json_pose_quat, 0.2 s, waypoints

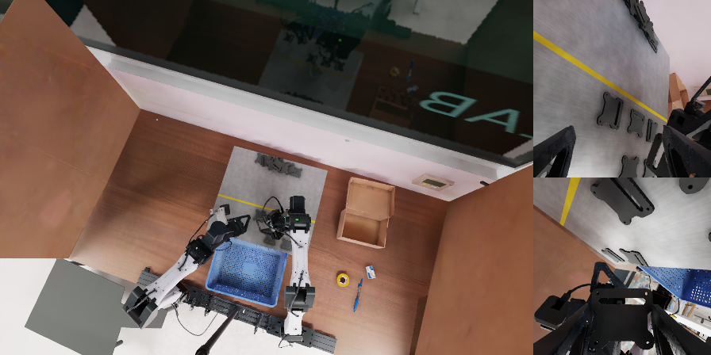R 364 -1 219, -21 78 -58, -69 -54 -48, 49. L 368 77 204, 73 -41 -54, 22 -62 76, 69. Camera 228 -86 1475, 25 10 -96, 31 -95 -1
{"right": {"position": [0.364, -0.001, 0.219], "rotation": [0.375, -0.839, 0.297, 0.259], "gripper": 0.049}, "left": {"position": [0.368, 0.077, 0.204], "rotation": [0.347, 0.837, 0.268, 0.328], "gripper": 0.069}}

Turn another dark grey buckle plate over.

{"right": {"position": [0.358, 0.003, 0.221], "rotation": [0.384, -0.914, 0.057, 0.121], "gripper": 0.005}, "left": {"position": [0.354, 0.124, 0.196], "rotation": [0.149, 0.904, 0.164, 0.366], "gripper": 0.070}}
